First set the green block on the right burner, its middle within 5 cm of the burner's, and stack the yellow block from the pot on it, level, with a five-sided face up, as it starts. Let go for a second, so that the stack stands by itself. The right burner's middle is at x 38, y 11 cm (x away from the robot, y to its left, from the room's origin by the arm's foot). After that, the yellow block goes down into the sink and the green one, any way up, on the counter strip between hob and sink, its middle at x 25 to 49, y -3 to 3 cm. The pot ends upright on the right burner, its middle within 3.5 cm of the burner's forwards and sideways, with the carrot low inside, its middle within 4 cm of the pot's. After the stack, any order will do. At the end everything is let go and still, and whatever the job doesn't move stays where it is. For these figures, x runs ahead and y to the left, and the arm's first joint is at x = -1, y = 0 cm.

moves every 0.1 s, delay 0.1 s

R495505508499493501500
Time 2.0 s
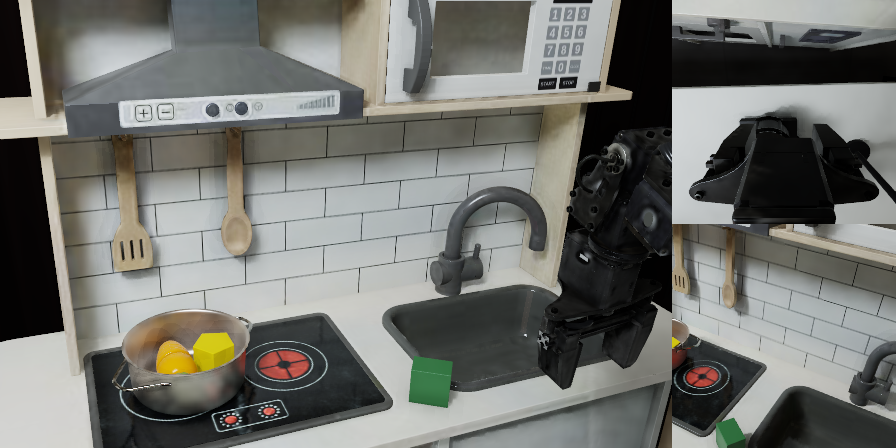C522 R550573358499600510409503460050

R492508515499486503500
R490510519499484504500
R490510518499485504500
R491508518500485504500
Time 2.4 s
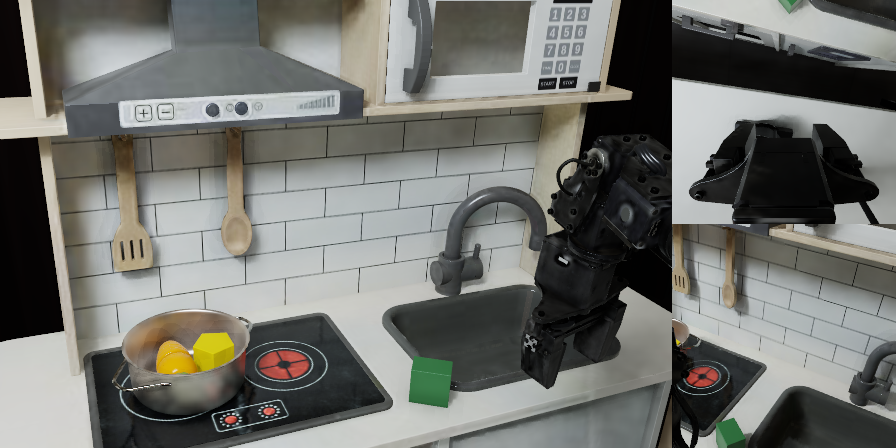C522 R547576363496600508419501442050

R490507518501485504500
R490506519501485504500
R490505520502485504500
R491506520502486504500
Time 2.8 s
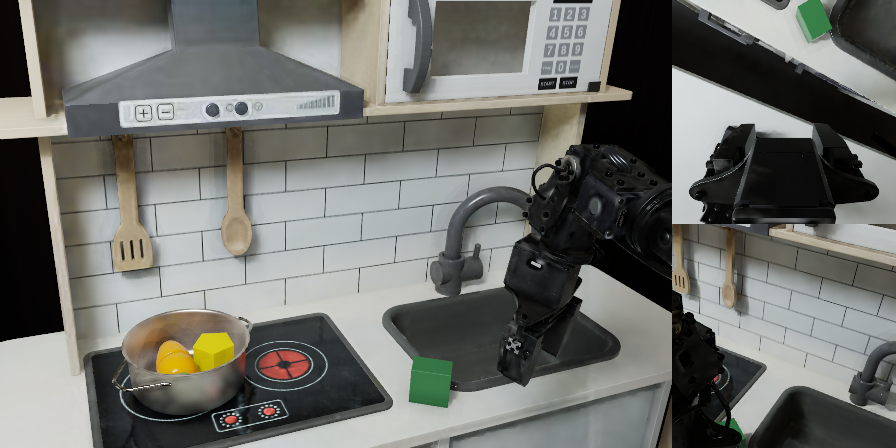C522 R542580370490599506436498423050

R490506520502485504500
R490507521502485505500
R490509521502485505500
R488510522502486504500
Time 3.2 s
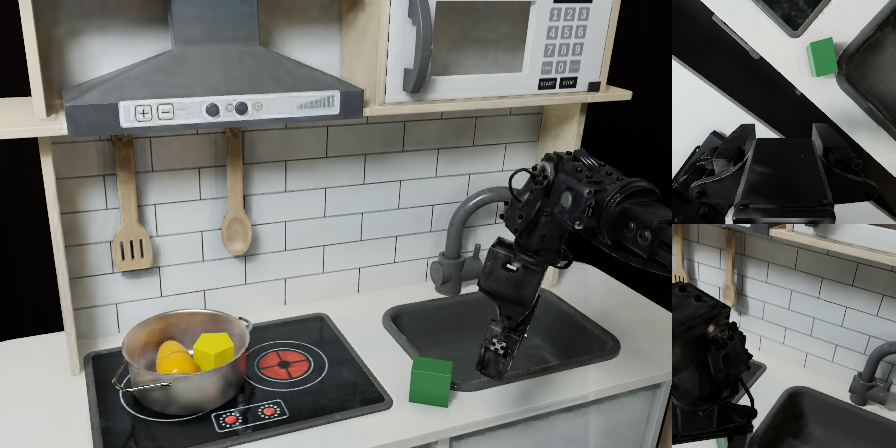C522 R538583377483599504457496410050

R486510522503486504500
R487510519502490503500
R490510517501494503500
R490509517502495503500
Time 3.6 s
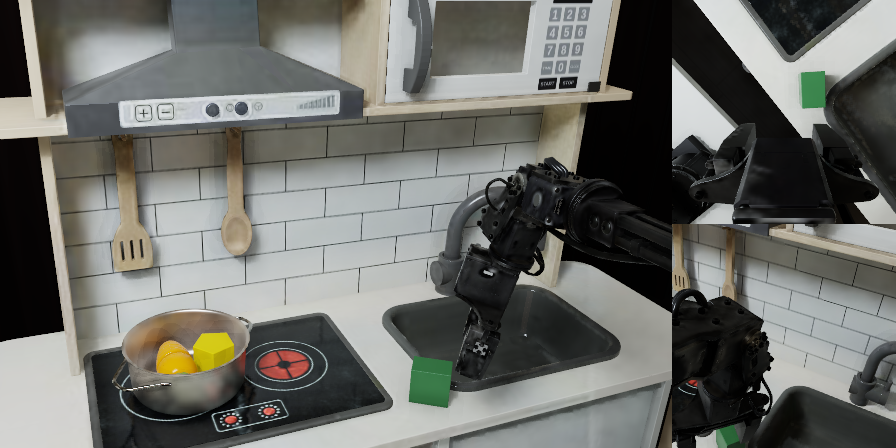C522 R534588385479598503472497404050

R491509516502497502500
R492507513
R494505511
R494503510
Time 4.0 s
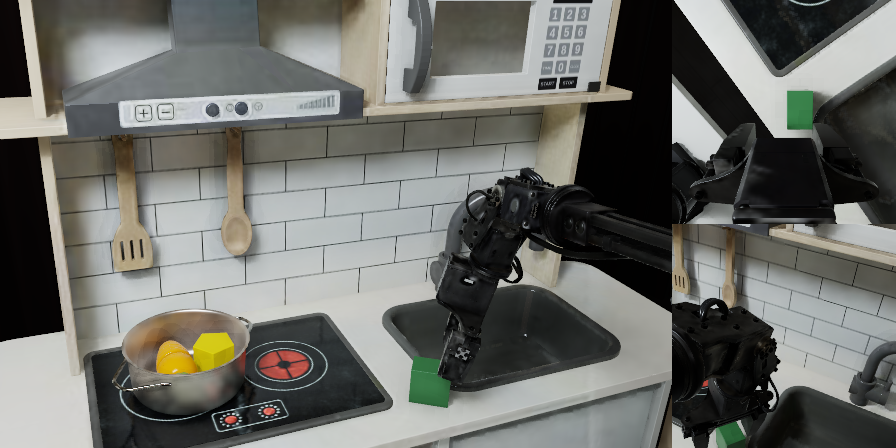C522 R531593389479598503476498403050

R495503509501499502500
R496502508
R496501508
R495502508501499502500
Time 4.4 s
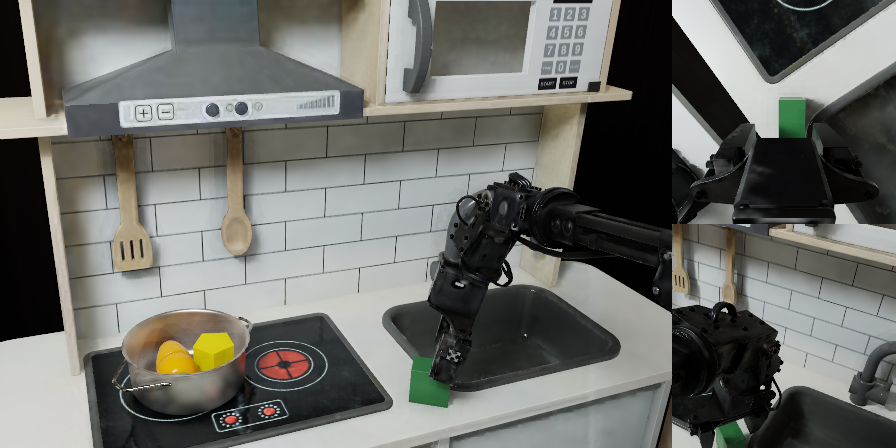C522 R530595392478598502477497403050

R496501507
R497499505
R498497504
R499497504
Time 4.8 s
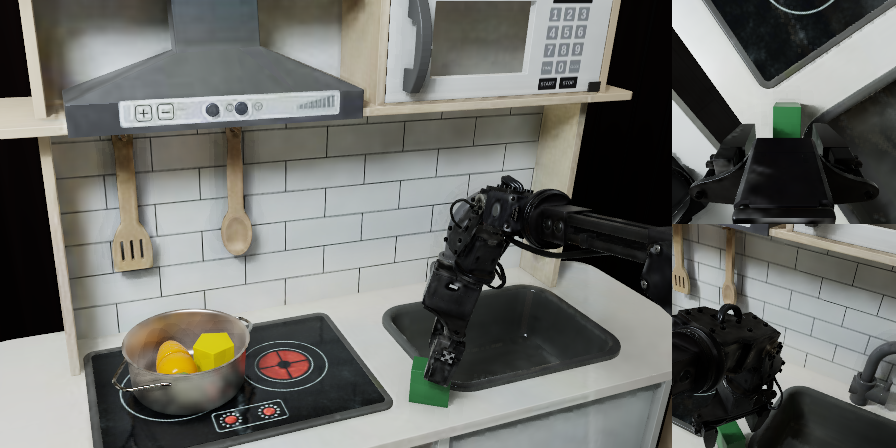C522 R529596393478598502478497402050

R499497503
R499497503
R499498502
R500498502
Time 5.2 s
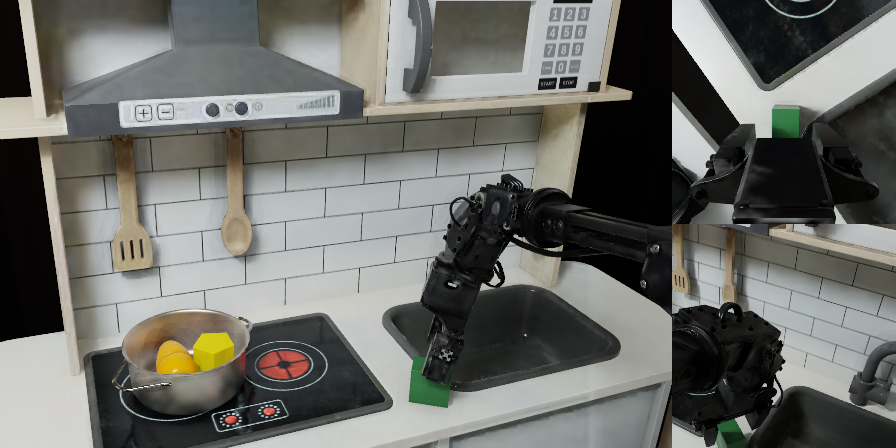C522 R528596393477597502479497402050

hold
hold
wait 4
R501510498
R501520496498500499500
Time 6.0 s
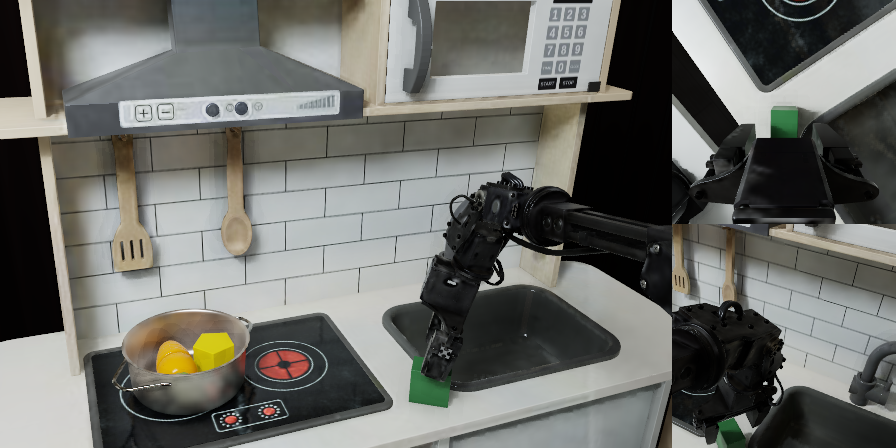C522 R528595394476597504479499402050

R500519496497500499500
R499516498
R500512499
R500508498
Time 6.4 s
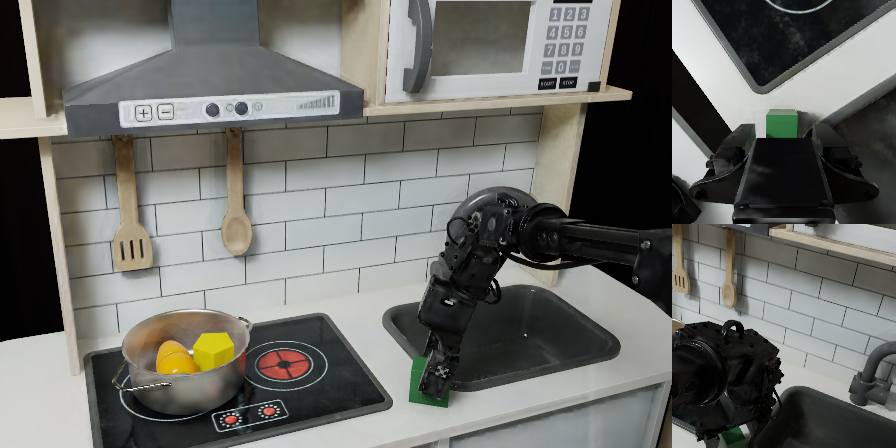C522 R528601394476597503479498402050

R500504498499500499460
R500503498500500499460
R500503498499500499463
R500502498499500499475
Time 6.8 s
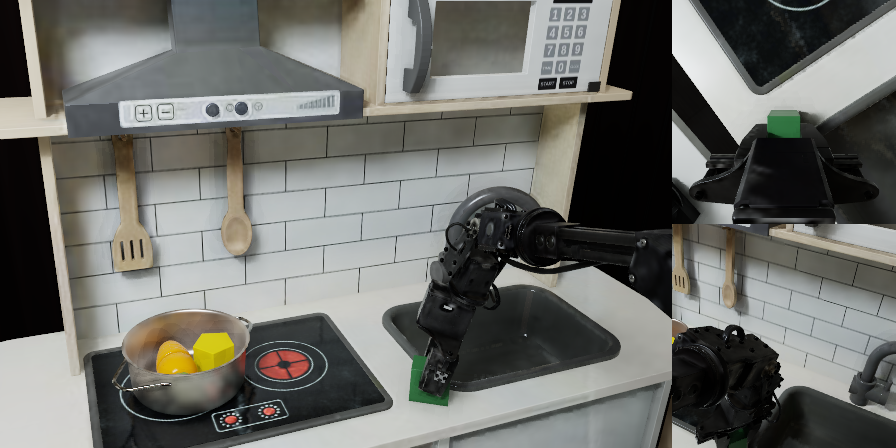C522 R528602394476597503479498402025

R500502498500500499475
R500502498500500499475
R501492499
R502480500501501499490
R501477501
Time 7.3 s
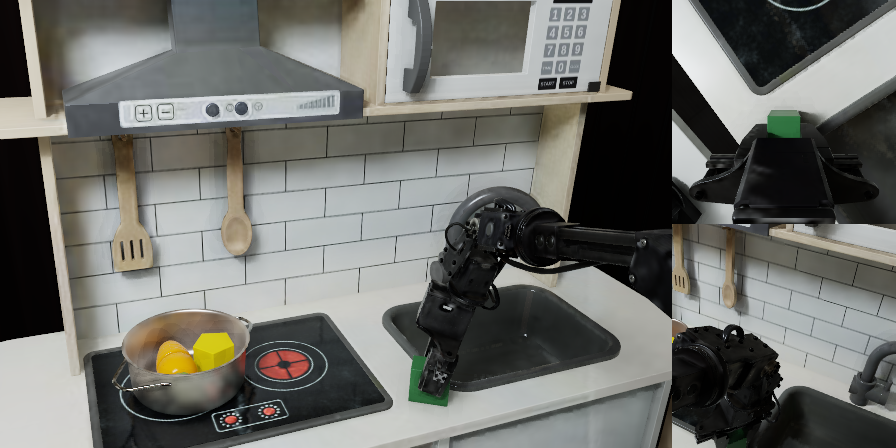C522 R528601394477597502478496403025

R501480502
R502486501
R502492500
R502495500
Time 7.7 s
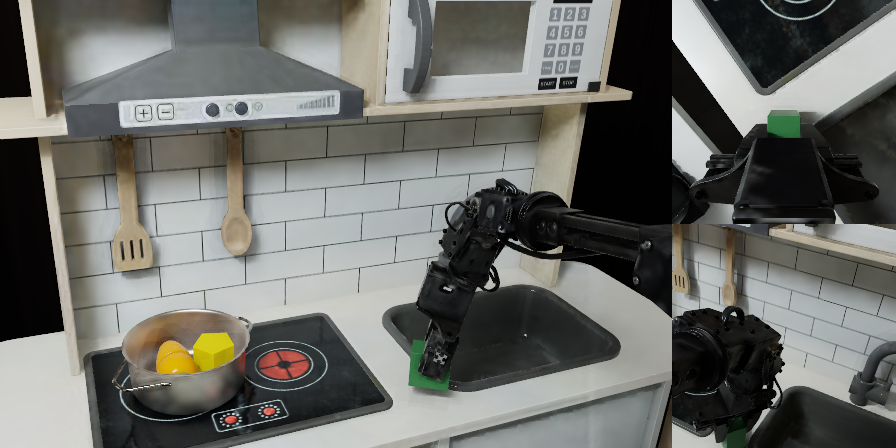C522 R527597394477597501477496403025

R502495500
R502495500
R502495500
R501496500
hold
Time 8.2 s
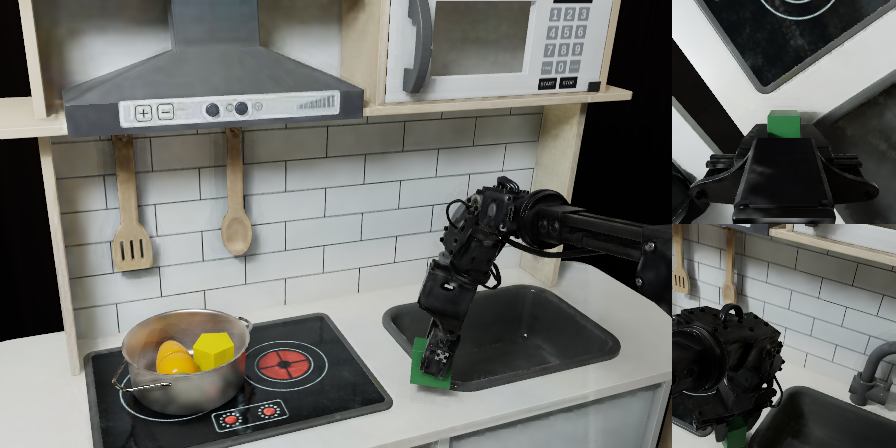C522 R528596394477597502477497403025

hold
hold
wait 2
R488501502500497500490
R477503504498494499490
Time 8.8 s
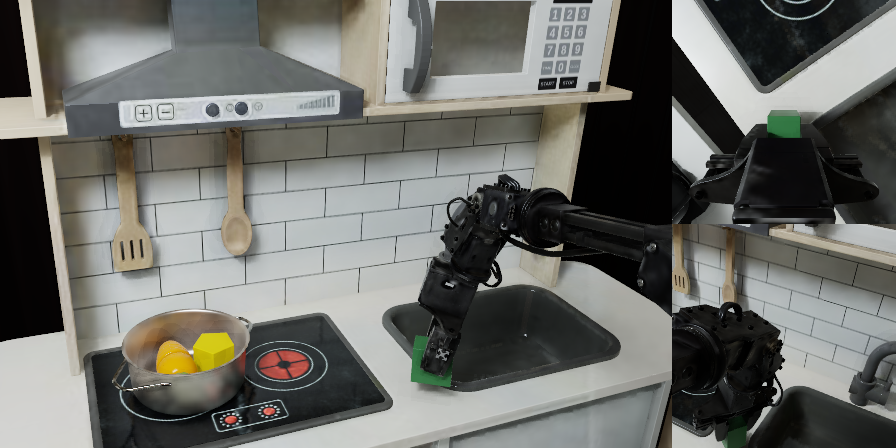C522 R527595394477597503478498403025

R466503504498491499490
R462504504498491499490
R468503502498492500490
R470504502498492499490
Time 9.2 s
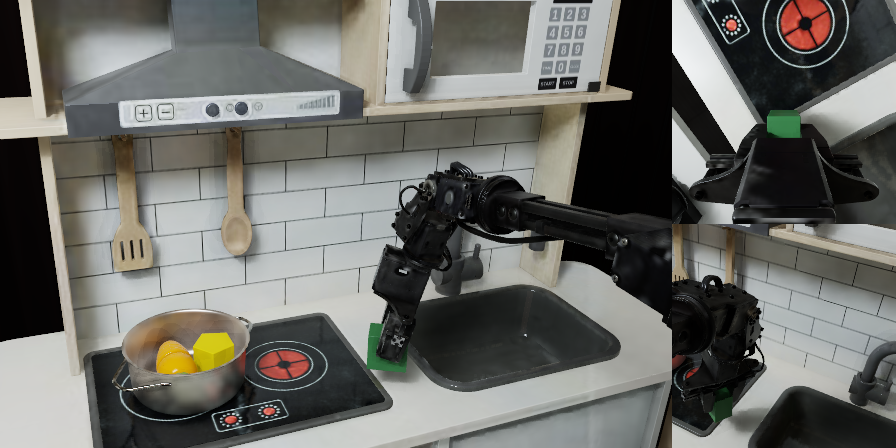C522 R515593396477597502487499401025

R468504503499492499490
R468504503499492499490
R470505502498493499490
R476506502498495499490
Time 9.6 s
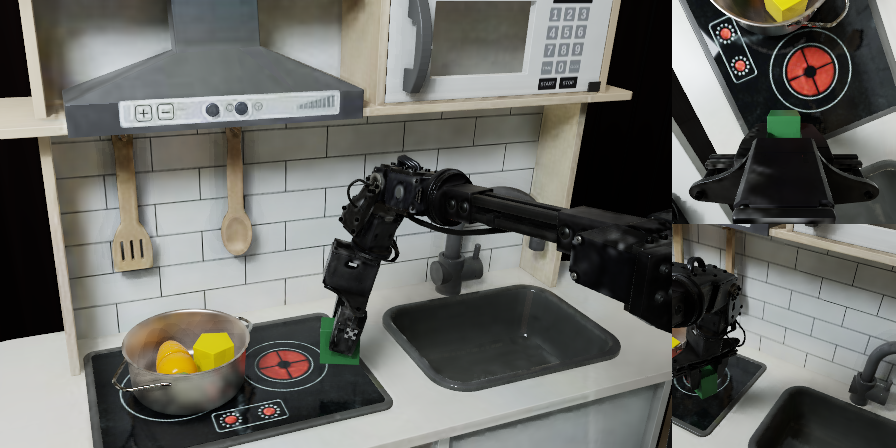C522 R505593398477597500496499400025

R480506501498495499490
R484508501499495500490
R486510502500495501490
R489510502500496501490
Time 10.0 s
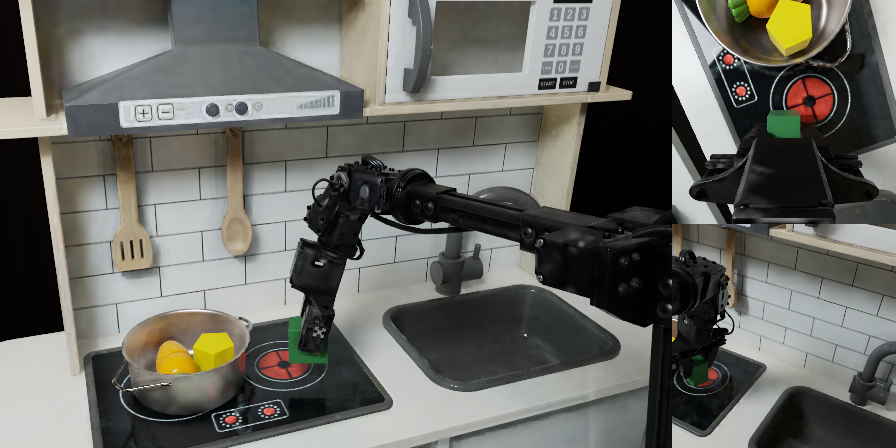C522 R497594398477597497503498400025

R490510501499497501490
R493512500
R495513500
R497513498498498500490
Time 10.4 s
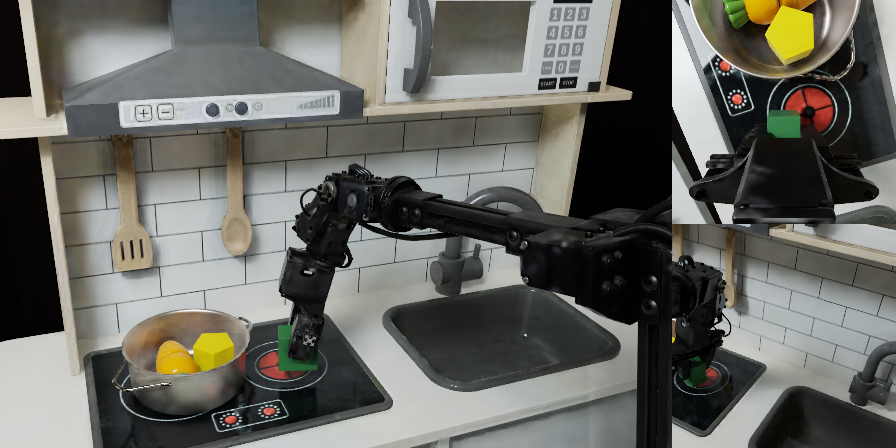C522 R494596399477597498506499400025

R498512498498498500490
R498511498
R498510499
R499511499
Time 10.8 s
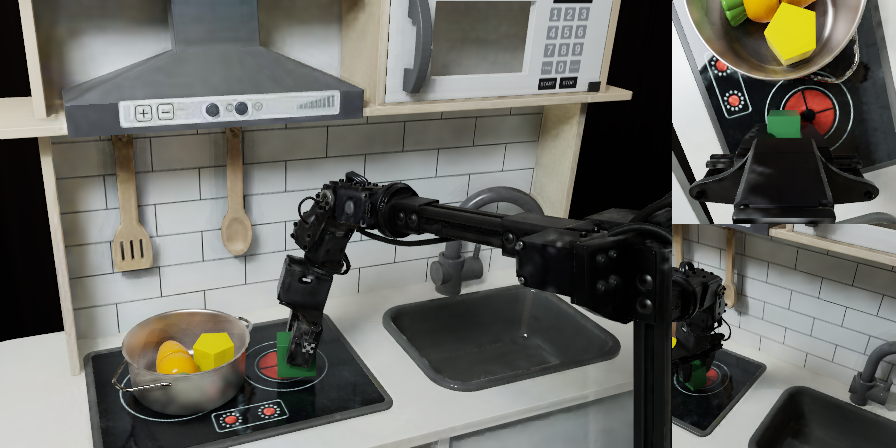C522 R494598399477597498507499400025

R499510499
R499507499498499501525
R498505500499499501525
R498505499498500500521
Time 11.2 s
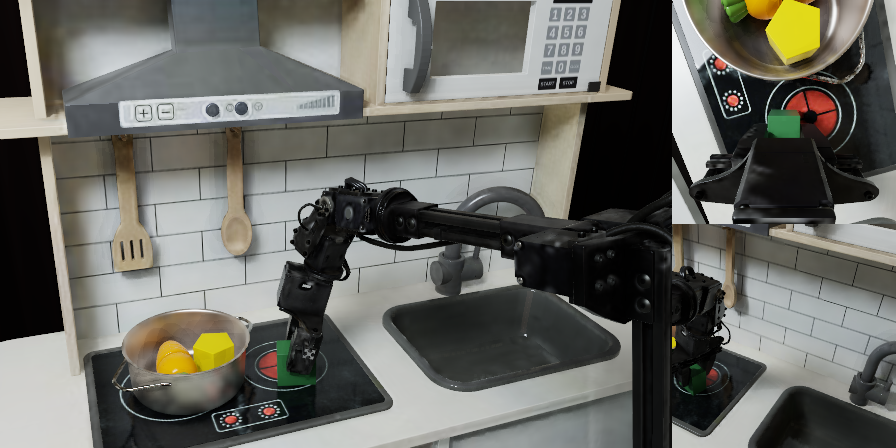C522 R494600399478597497509499400037

R498505499498500501505
R499505499
R499503500
R500503500
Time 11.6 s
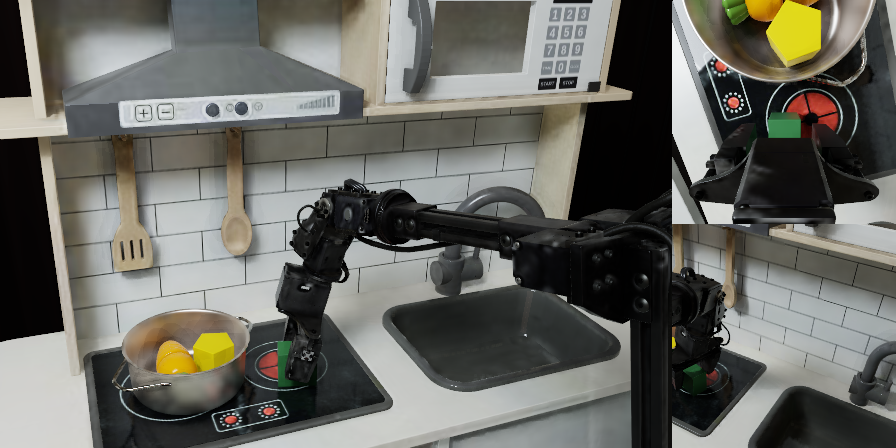C522 R494600399477597496509498400049

hold
hold
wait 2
R500484500502500499500
R501469500503499498500
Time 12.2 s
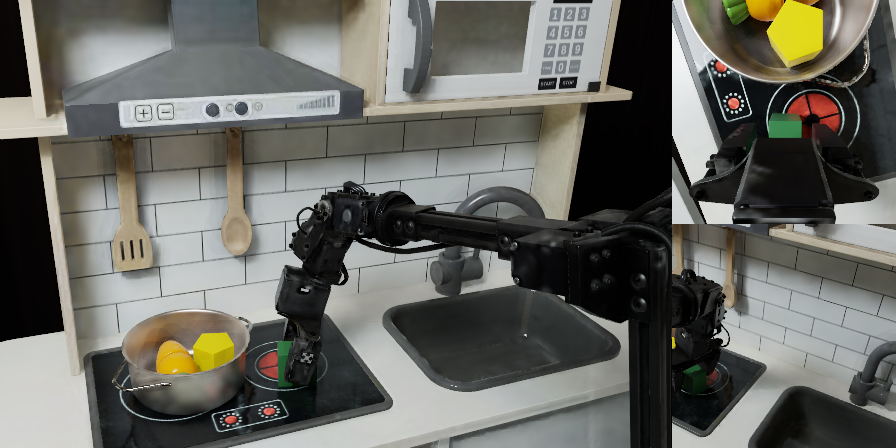C522 R493601399477597496509498400049

R494471501505495493500
R487481502507492489500
R480487499507488488500
R478493498507487486500
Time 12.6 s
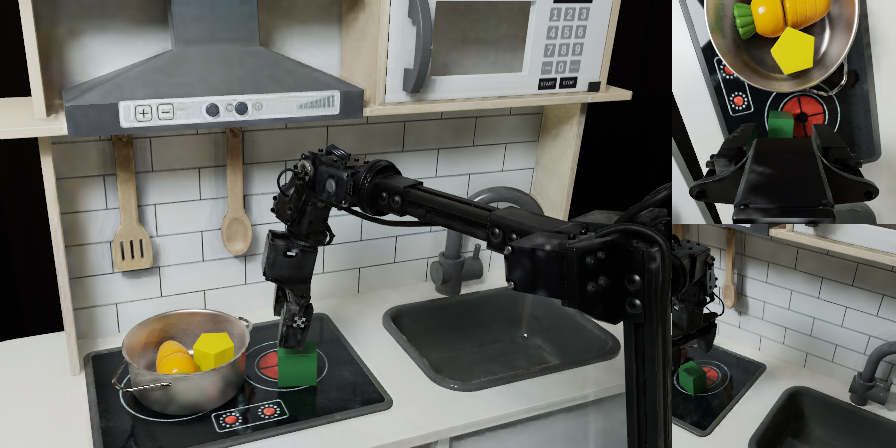C522 R491591399486599500517503401049

R477496499507487486500
R476497499506487486500
R485500498503491491500
R487503499503493492500
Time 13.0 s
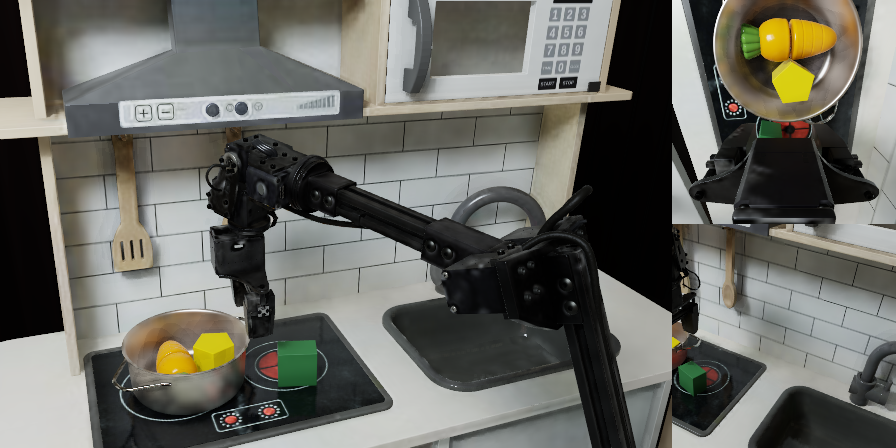C522 R483588400502600507532506405049

R489501501504493490500
R487500500503493491500
R490502498502495494500
R492502499502497495500
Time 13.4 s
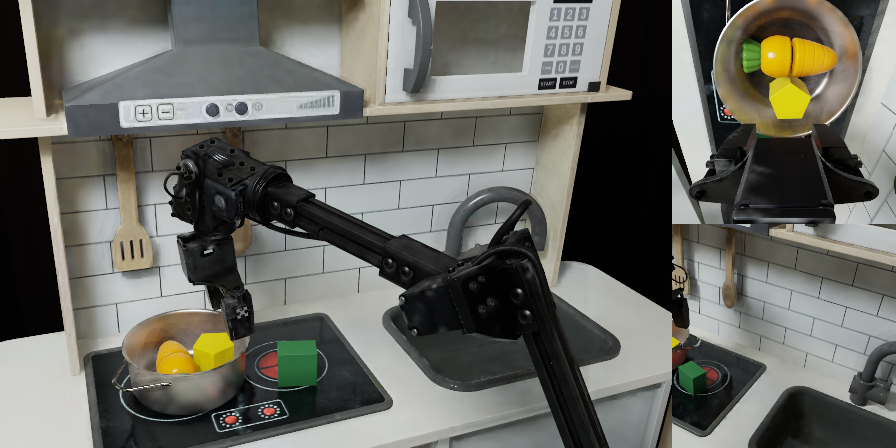C522 R478588399511599511542505409049

R493500501502497495500
R493501500502496494500
R493503500502496494500
R493502500502496494500
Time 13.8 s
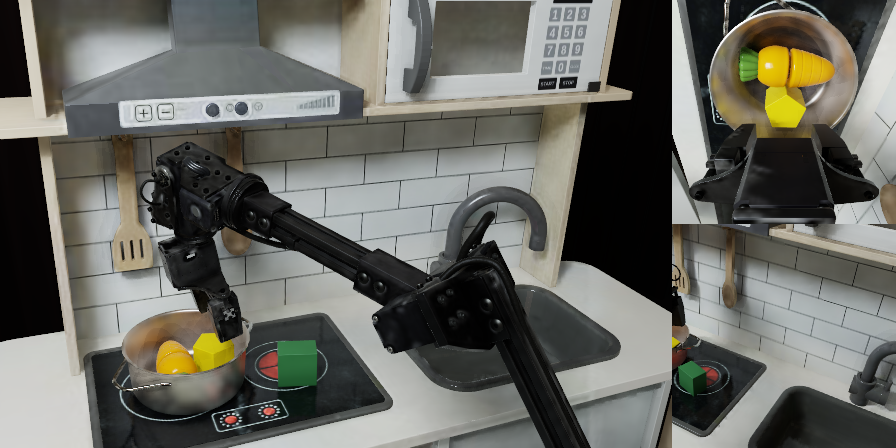C522 R475589400517598513547504412049

R495501500502498495500
R498501500
hold
R501498500
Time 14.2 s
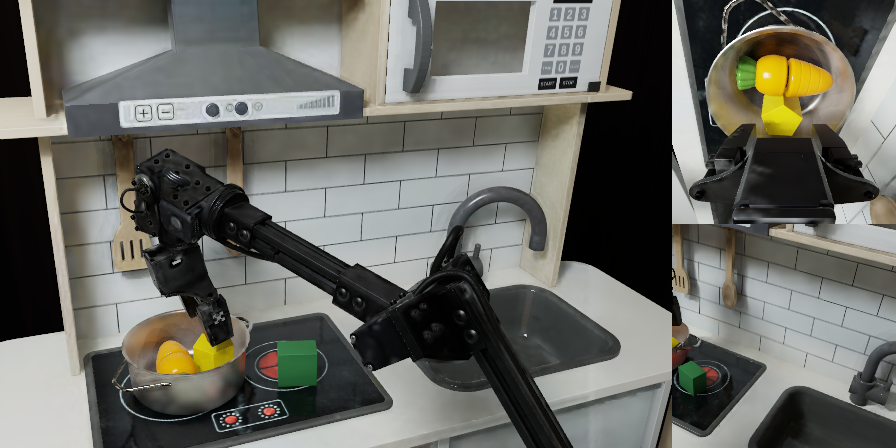C522 R473590399520597515550503413049

R501498500
R501497500
hold
hold
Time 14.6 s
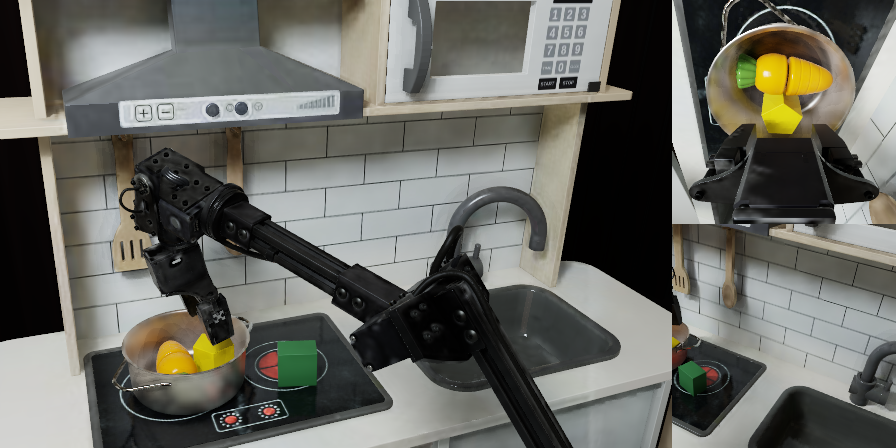C522 R473590400521596516550503413049

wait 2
R502513502497502499500
R503525503495503498500
R504521502496503499500
R503515502499501501500
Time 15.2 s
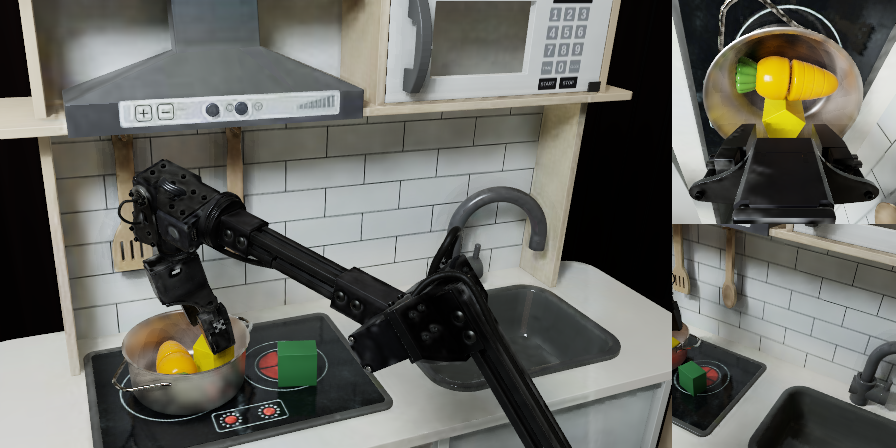C522 R474592399523596515550501413049

R502508501
R502506501
R500500501499501502460
R500499501499502502460
